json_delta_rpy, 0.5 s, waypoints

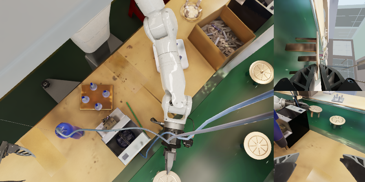R 255 -498 217, 68 43 -60, 52 -85 -2, 79. L 602 -187 90, 57 -81 -17, 10 -13 99, 4. Camera 457 -199 968, -17 17 -97, 72 70 0

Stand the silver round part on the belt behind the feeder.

{"left": {"position": {"x": 1.3, "y": -5.1, "z": -21.5}, "rotation": {"roll": 0.3, "pitch": 0.1, "yaw": 0.2}, "grip": 0.55}}
